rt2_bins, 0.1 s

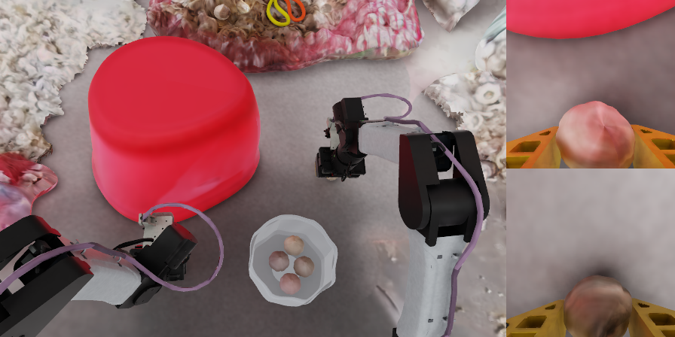R 449 -265 23, 21 0 -98, 0 -100 -1, 39. L 247 131 25, 49 -2 -87, 1 -100 2, 44. Camera -4 5 870, 48 -8 -88, -4 -100 6

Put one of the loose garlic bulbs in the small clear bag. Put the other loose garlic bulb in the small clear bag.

0 129 128 128 128 128 128 163 128 128 128 128 128 128 149
